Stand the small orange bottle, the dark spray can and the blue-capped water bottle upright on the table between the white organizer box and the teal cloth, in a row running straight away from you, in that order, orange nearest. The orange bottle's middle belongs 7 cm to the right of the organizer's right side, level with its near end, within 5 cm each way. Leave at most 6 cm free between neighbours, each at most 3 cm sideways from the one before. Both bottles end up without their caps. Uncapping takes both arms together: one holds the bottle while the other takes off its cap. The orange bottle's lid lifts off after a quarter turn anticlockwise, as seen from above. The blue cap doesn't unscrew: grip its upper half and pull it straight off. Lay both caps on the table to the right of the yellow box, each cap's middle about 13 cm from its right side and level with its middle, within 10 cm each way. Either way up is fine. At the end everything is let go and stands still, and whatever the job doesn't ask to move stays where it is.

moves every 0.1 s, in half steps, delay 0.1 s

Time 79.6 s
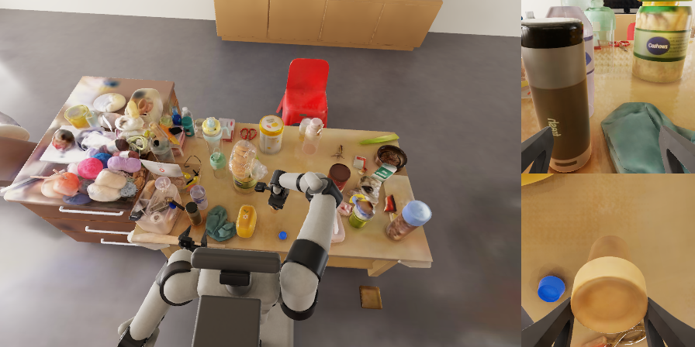C556 R524783398500600500539500592048e547669346 L436793373523499597597500477072e411742264

R497472491
R492470490498504499490
R494468491
R494468491e511482491
R496468492e514482490
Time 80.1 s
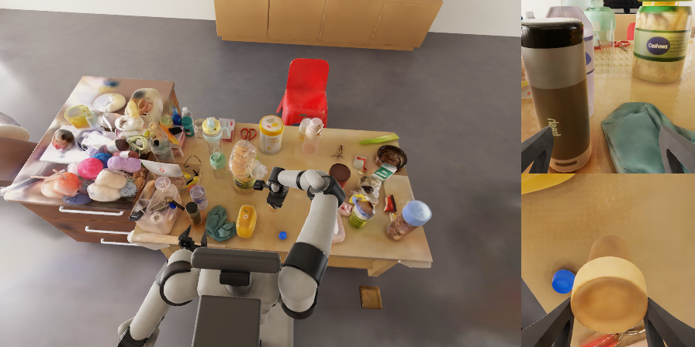C556 R522777395500600499540501591048e547664345 L436793373523499597597500477072e411742264

R499472494500502500490
R500472493
R490474490501504498490
R483478486
R480484484
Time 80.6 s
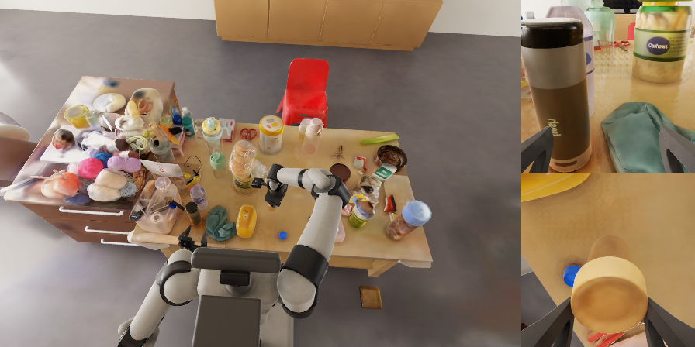C556 R520771394500600500542501591048e549661343 L436793373523499597597500477072e411742264

R481484485498502499490
R481482485
R480482484
R478484483500502500490
R481484485
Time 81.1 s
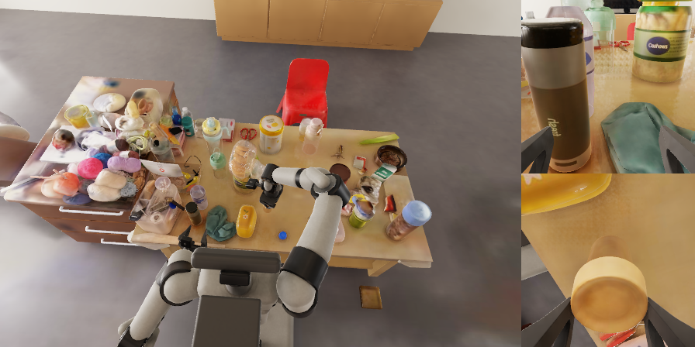C556 R514767390499600499544501590048e548658342 L436793373523499597597500477072e411742264

R479488488
R474492492499502497490
R471494493
R467494492
R472496491498502499490
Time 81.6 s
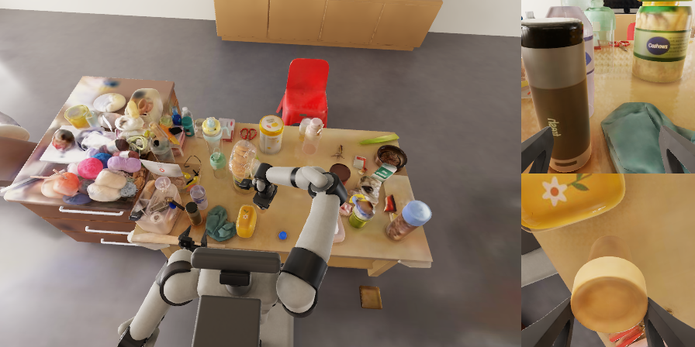C556 R508764388500600500545500590048e546658343 L436793373523499597597500477072e411742264

R473496489
R472496491
R473496494498502499490
R483498496
R484502499e497512508 L506498499500504500500
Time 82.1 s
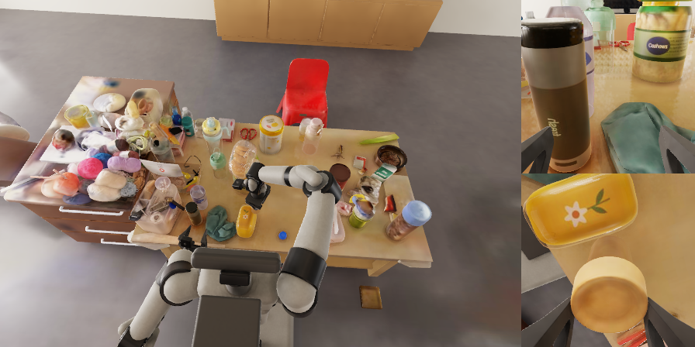C556 R500763387500600500545500589048e542658344 L436793373523499597597500477072e411741265

R482504498498504499490e494514508 L510494500
R475504498 L513492499500506500500
R472502495 L516488501
R471500497 L514492500500506500500
R471502497 L514490500
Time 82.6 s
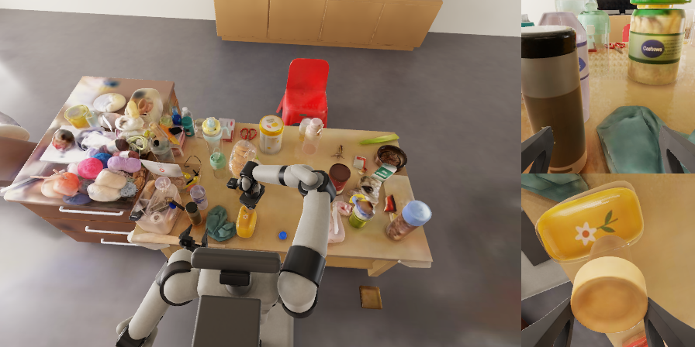C556 R495763387500600500547500588048e540660346 L437791374526499597597500474072e410741265

R472504498498502499490 L516494498500506500500
R471502497 L518492498
R483502496 L514496497
R483502496498502499490 L517490500500504500500e489492505
R478504500 L522486500e487492505
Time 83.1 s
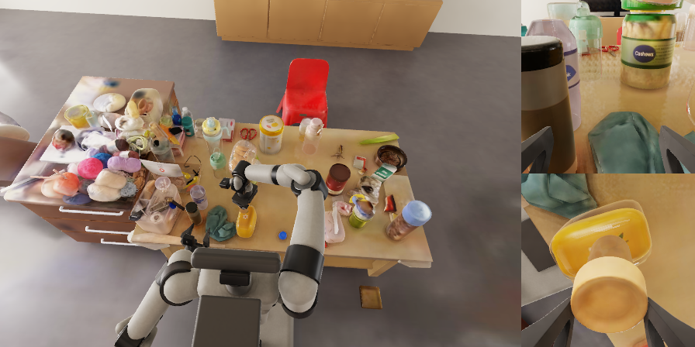C556 R488763387500600500547500588048e535662347 L440789374528498596596500472072e409740265

R470502501 L524480504500506500500
R468504498497502501490 L524478504
R472504498 L522484503499504502500
R474504499 L524480504
R471504497 L523482501500504500500
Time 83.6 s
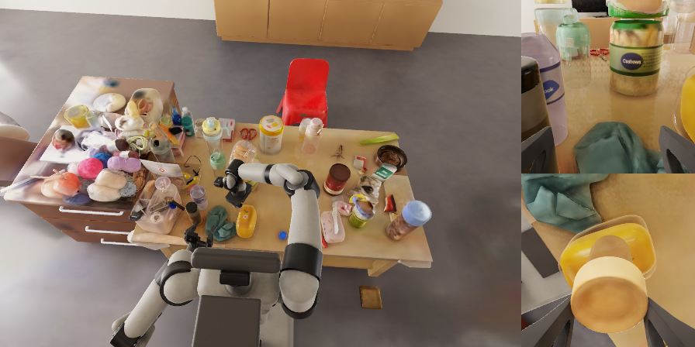C556 R481763388500600500549500587048e530664349 L446784375532499595595500468072e407739266

R470504499498502499490 L524482500
R481502497 L516490498
R482502498 L515488503
R479502498e472498498 L517484507
R474502499e466498496 L520476509500498500500e513506487
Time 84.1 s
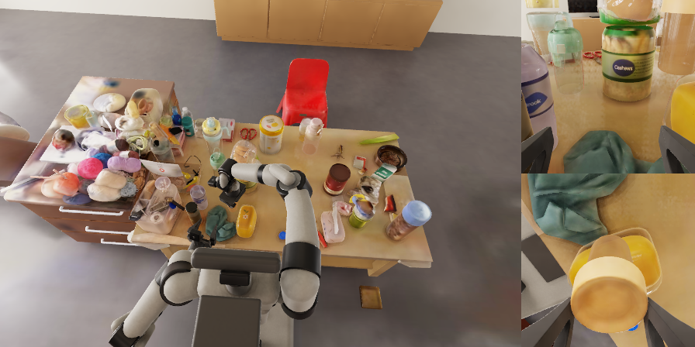C556 R476763389500600500550500586048e525666350 L449781376533499594594500467072e406738266

R472504495498500499490 L520476509e518510483
R472500503 L519476508500494500500
R474502502500502500490 L518474510
R476504500 L517474511501494498500
R473504496 L518478510
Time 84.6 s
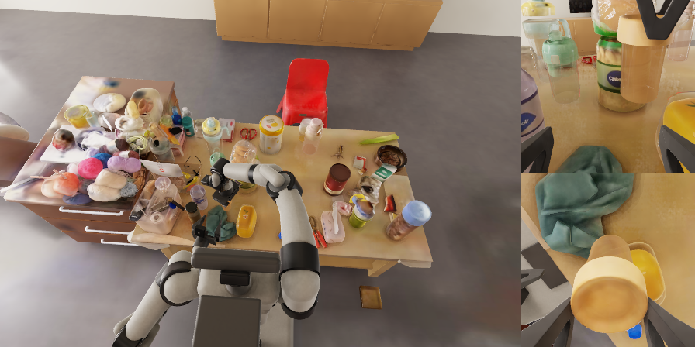C556 R468763390500600501551499586048e518667349 L455776378531500595595500469072e409740264

R476502496498502499490e470502494 L518482517
R482502498e473498494 L512482525e527520499
R488504497 L510486528503496499500e533522498
R490500500 L510486524
R491500499 L510490521
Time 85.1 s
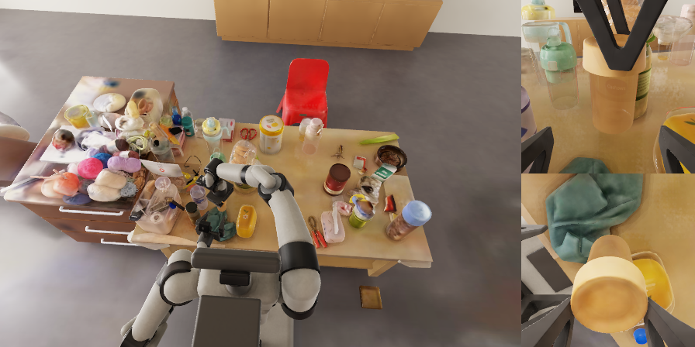C556 R463763390500600500552500586048e513668349 L458773383529500596596499471072e414743264

R491502499 L509492518
R493502500 L508494517e523514499
R494502498 L504496515e527514496
R496504495496502499490 L505496513
R496504495 L504494512502498501500
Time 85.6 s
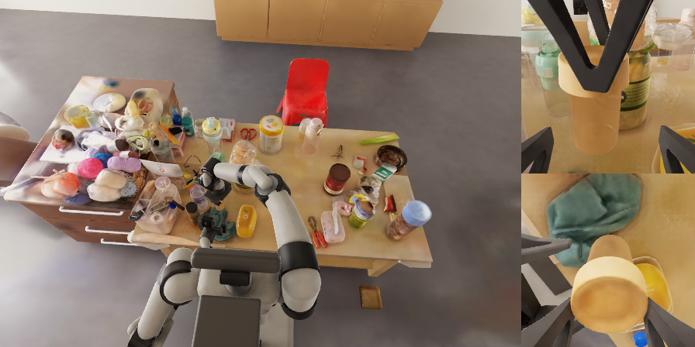C556 R461763390500600501552499585048e510668348 L460772386529500596596499471072e417745265

R498502496e487496494 L503496509
R498502496e487492494 L503500509
L503502509e518510498
L503500509e521510497
L503500509
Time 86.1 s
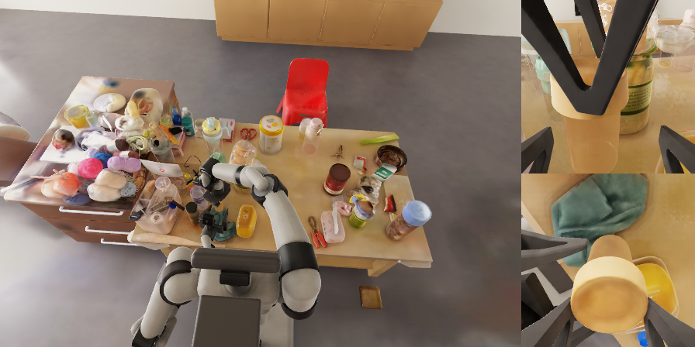C556 R461764389500600499552501585047e509668348 L461771388528499596596500472072e419747266

L502500511
L502502511
L504500512
L505502511
L505502511
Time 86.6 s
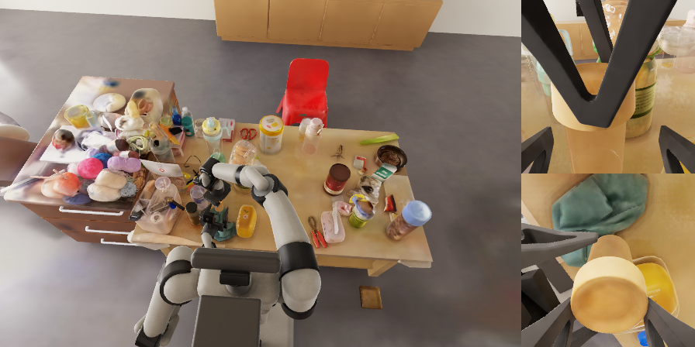C556 R461764389500600499553501585047e509668347 L461771391527499596596500473072e421748267

L505500511e519508501
L506500509e518508498
L502500504
hold
L500502500499500502460
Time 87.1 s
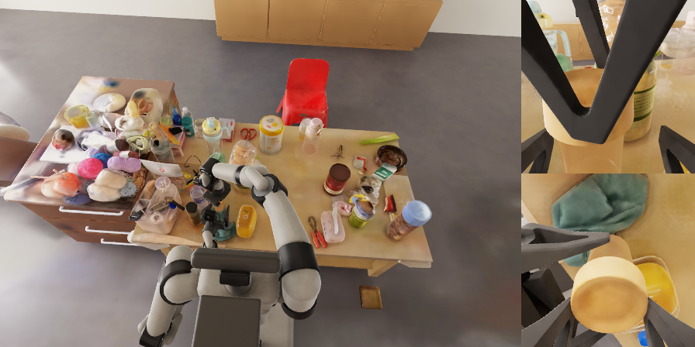C556 R461764389500600499553501585047e508668347 L462771392528499596596500472072e423749268

L500502500499500502460
L502500501500500500460
R496498502 L506498499500502500460
R496498502 L506498499500502500460
R496498502 L506500499500502500460
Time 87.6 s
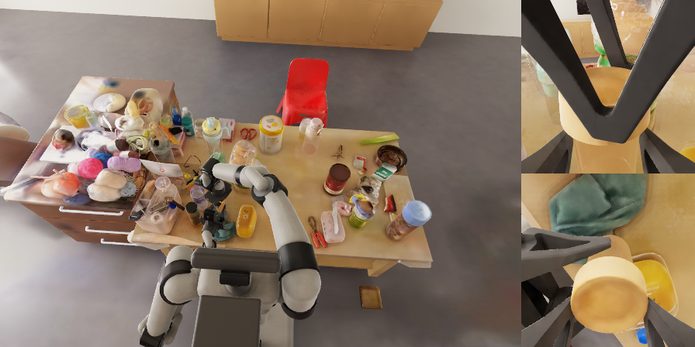C556 R462764389501600498553501585047e509668347 L461772393527500596596501473045e423750268

R496498502 L506500499
R496498499 L506500499
R496498499 L506500499
R496498502 L504500498
R494498501 L504500498
R496498499 L503498499
R496498499 L504498501
R494498501 L503498499
R496498499502476501490 L504500498
R496498499502452501490 L504500498
R496498502502424501490
R496498499502448501490e511484498 Le500500500
R495496497500442500490 L503498499
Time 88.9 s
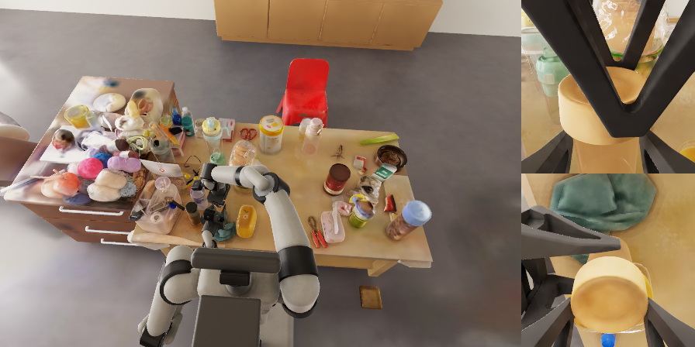C556 R462764390501600499521501598047e510664346 L461771393527500596596501473045e423750268

R495500497500460500490e513490499 Le500500500
R496498495500484500490e512502503 L504500498e500500500
R494500494499452502490
R493502496499452502490e514490500 L503504499e500500500
R494500491500480500490e512500503 Le500500500
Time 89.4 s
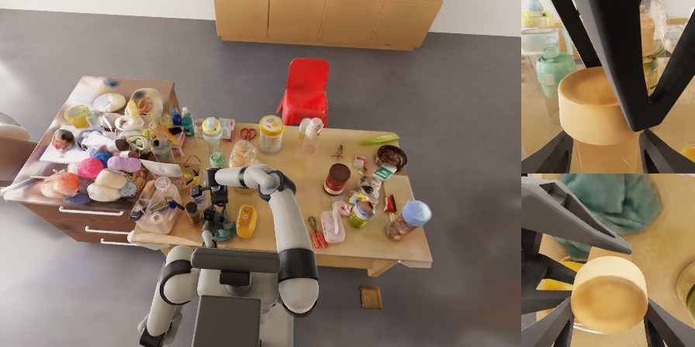C556 R463764391501600499485501599047e514662346 L461771393527500596596501473045e423750268

R491500492500452500490
R493502493499454502490e514494500 Le500500500
R493500488497436501490
R492502487497406501490
R493498486497418501490
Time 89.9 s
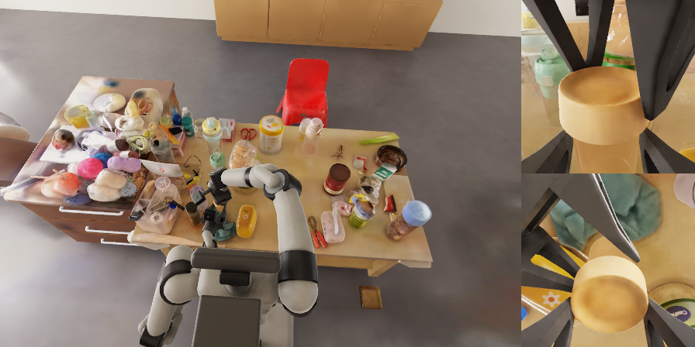C556 R463763392501600501434500575047e517659346 L461771393528499596596501472045e423750268

R495498487497448501490
R495494489498458499490
R496490488498460499490
R496496485497476501490e508502503 Le500500500
R496488488497482501490
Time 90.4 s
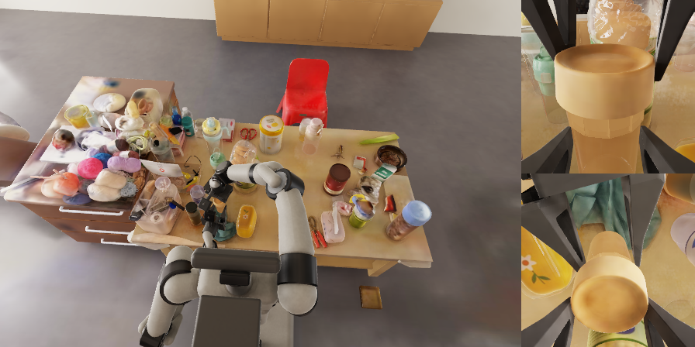C556 R462761392501600502412500548047e518657345 L462772392528500596596500472045e423749267

R498492489497488501490e515502503 L496498502e499500502
R507484497499486497490 L495498504
R509472501499490497490 L496498502
R509482501e513492499 L496500499e500500500
R506476502 L497500501
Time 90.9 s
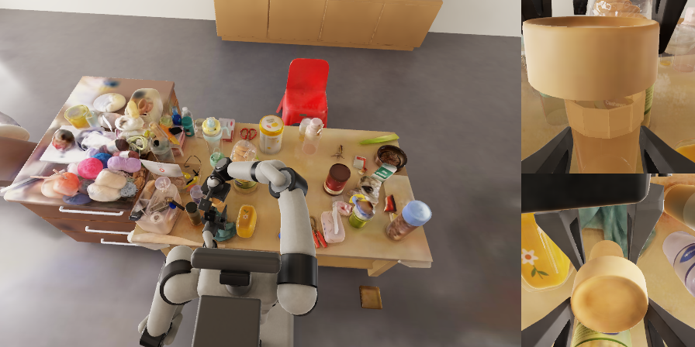C556 R460756389500600499407501537047e520656345 L462772392529500596596500471045e423750268

R508490498
R507498500
R506502502
R506502502
R506502502
R506502502
R504502501
R504502498
hold
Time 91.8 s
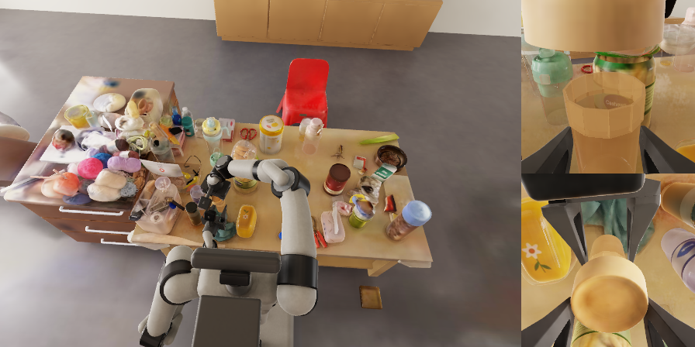C556 R461753389501600499407501536047e522655345 L462772392528500596596500472045e423750268

hold
hold
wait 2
R512504501 L495504497
R522506500500502500490 L491508492
R530508501 L491512489500498500490
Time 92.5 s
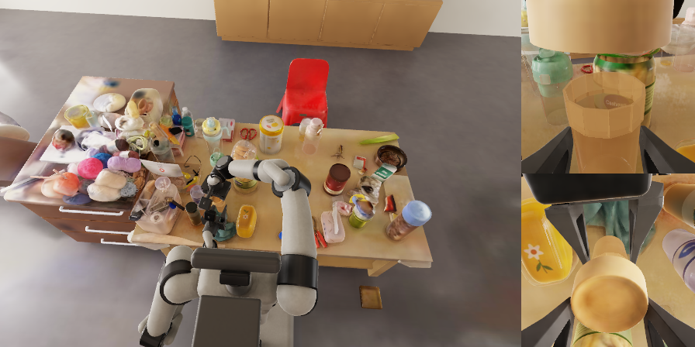C556 R462753389501600499407501536047e522655344 L462772392528500596596500472045e423749268

R528506502502502501490 L489514488
R526506501 L490516490
R527506499500502500490 L488514492
R530508501 L491512492
R530508501 L492514490
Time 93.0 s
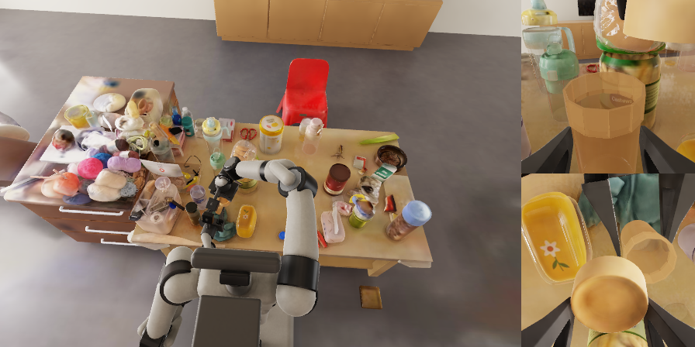C556 R469755389501600499408501539047e526654344 L459773391526499596596500474045e423749266

R529508500501502503490 L494516491
R530508499 L494516491498500499490
R530506499 L494512491
R524506500 L494512491
R522506500500500500490 L492514490
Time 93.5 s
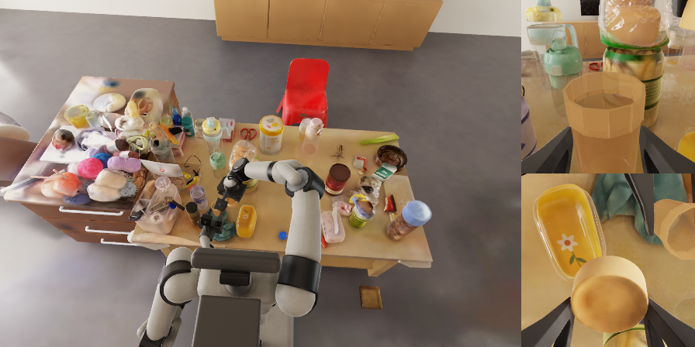C556 R477757389500600499409501541047e531653343 L458775389525499597597500475045e423749265

R523506499 L491516489
R528508497500502500490 L491518489499500502490
R530508499 L492518487
R529508500e526504498 L491516489
R530506501e526504498 L489516488
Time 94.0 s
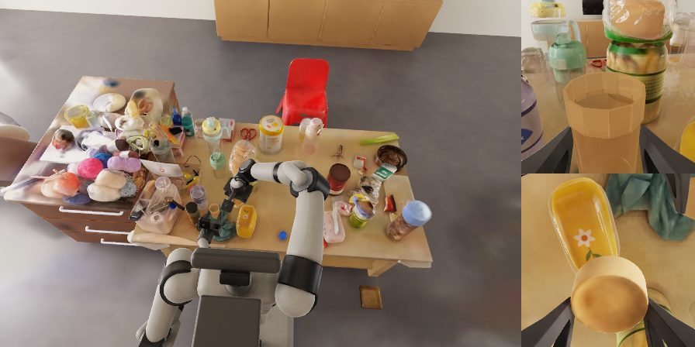C556 R484758389502600500409501542047e534652342 L455777387524499597597500476045e423748263

R530508499499502502490 L491516489
R527512496 L492518487498500499490
R516510494 L494514491
R518512495499500502490 L492512490
R519514493 L490512490
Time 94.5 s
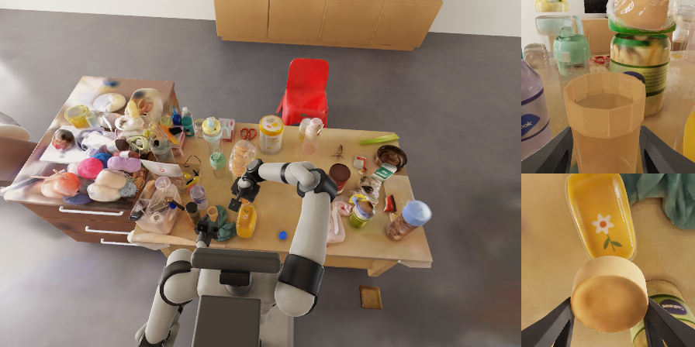C556 R490759390501600501410500543047e539652341 L453779385524499597597500476045e423748262

R528516495500502500490 L489518488499500502490
R529516496 L489520488
R527516496 L489516488
R527516496499502502490 L488516489500500500490
R528516495 L489516488
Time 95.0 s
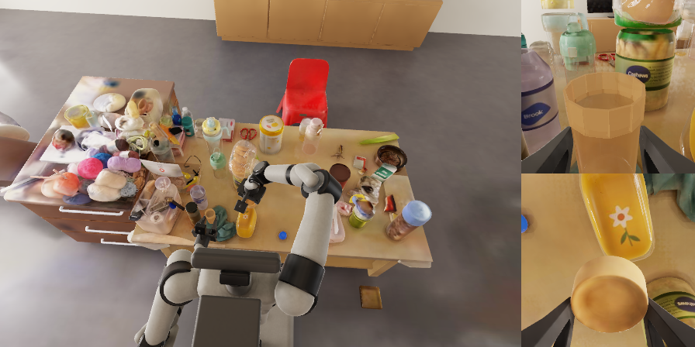C556 R496761390501600501411501545047e541652341 L451782383523499597597500477045e423747261

R526516494 L487518487e488494499
R516512494 L493510493e489494502
R514516493 L493512493499500502490
R518518495497500501490 L490512490
R526524494 L486516488
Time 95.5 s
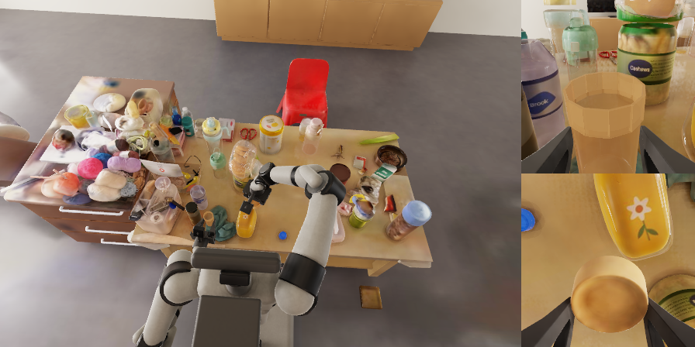C556 R501763390501600501411500546047e544653340 L449784381523499597597500477045e422746261

R527522496499502502490e523516501 L485518487498498499490
R527520499e523516501 L485516487
R528522497 L486516488
R519520496499502502490 L486516488499498502490
R521522497 L489516488
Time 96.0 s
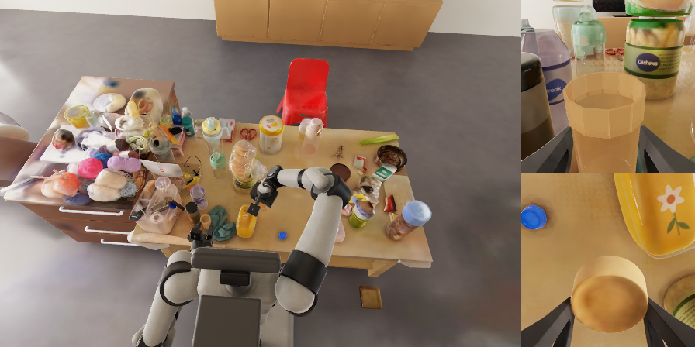C556 R508768389501600501412501547047e548655340 L445787379521499598598500479045e422746260

R517518497 L491512492e491496503
R519518501 L487510494e487496505
R519520501500502500490 L485510494500498500490
R526526498e521522502 L485512494
R526528498e523524501 L483512493
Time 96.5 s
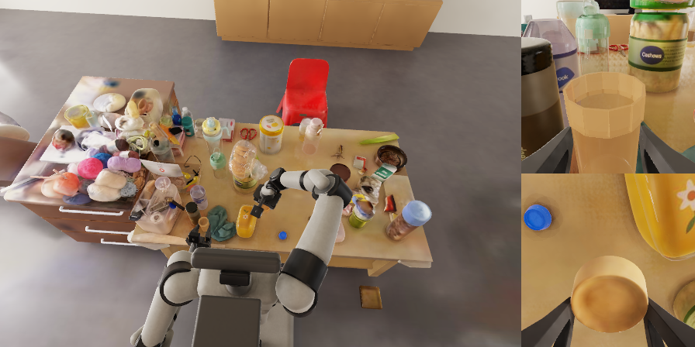C556 R512771389501600500412501548047e549657341 L443789377520499598598500480045e421745260

R522528496499504502490 L480512494500496500490
R518526498 L481510492
R521526502 L483512493
R521524502 L482510495500498500490
R517518497 L489510495
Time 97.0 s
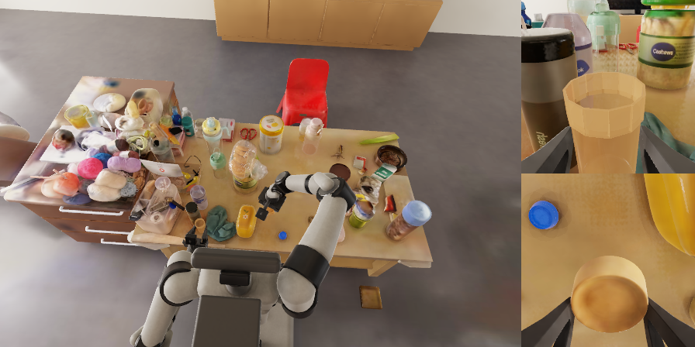C556 R518777389501600501413501549047e553662341 L438791376516499599599500484045e420745260

R517520497499502502490 L489508495500498500490
R517524500 L486510495
R523530499497502501490 L482512495500498500490
R522530496e518526502 L485512494
R519530496500502500490e519526501 L485510494500498500490
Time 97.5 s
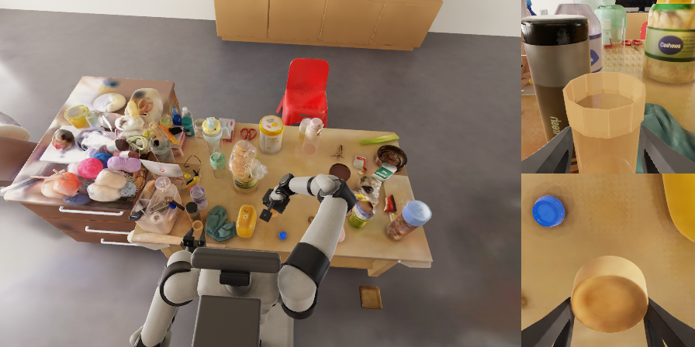C556 R522781389501600500414501551047e554665342 L436793374515500599599500485045e420745260

R519530493 L485512494
R517528497 L483510496500496500490
R519528501499502502490 L483512496
R514520500 L487506498e494500506
R512520496 L487506498
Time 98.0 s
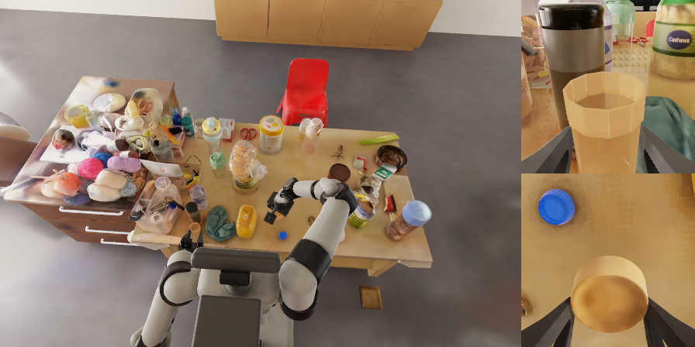C556 R527788389501600500415501553047e557670342 L432796373512500599599500488045e421746260

R512524496499500502490 L488506499500498500490
R518530498 L487514498
R517530497499502502490 L485514497500496500490
R516528494 L484512499
R518528495 L487510498
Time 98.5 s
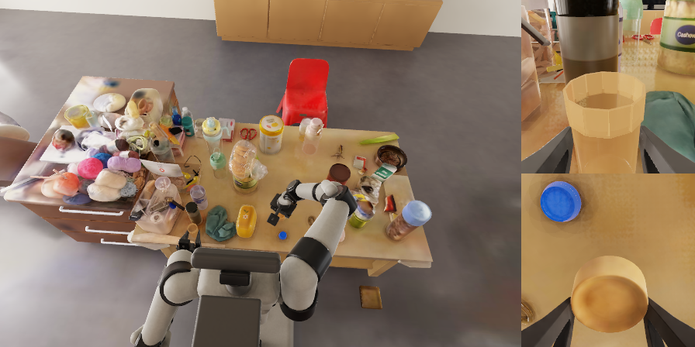C556 R530792390501600500416500554047e558673342 L429798373511500599599500489045e420746261

R519530496500502500490 L486510500500498500490
R521532495 L488510499
R510522492 L491506499
R511524495e508522498 L493506500500498500490
R508528498e507526500 L493508500
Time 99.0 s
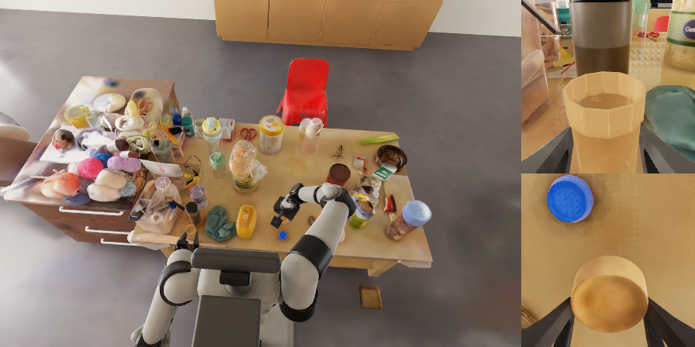C556 R534798389501600500416500554047e558678343 L427800373509501600600500491045e421747262

R511532495 L493510500
R511530495 L494510498
R504526498 L496508499
R501524498499502502490 L496508499501498498490
R496520499 L497506501
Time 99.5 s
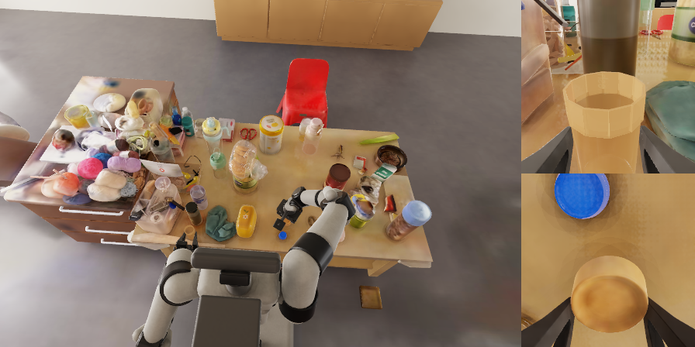C556 R538803389502600500417502555047e559682343 L426802372508501600600501492045e421747263

R498520499 L497506501e495502511
R498518499 L497506501e492500512
R498518496 L496506499
R497514498 L494504498
R494512498 L496506499
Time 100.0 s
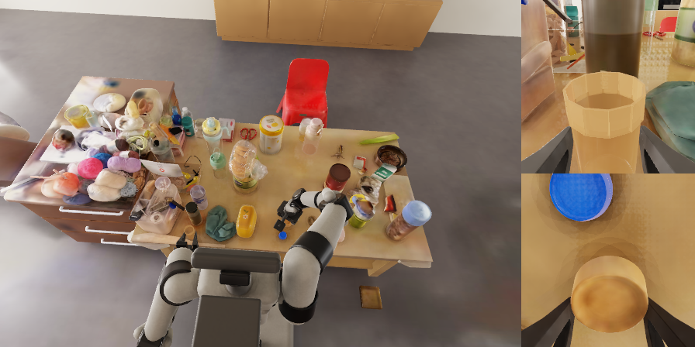C556 R539807389502600500417502556047e559685343 L426803373507500600600499493045e421748265

R494512501 L496506499
R493514500 L498508499
R494516498 L499508497
R493516496 L501508498
R494514498 L503506499
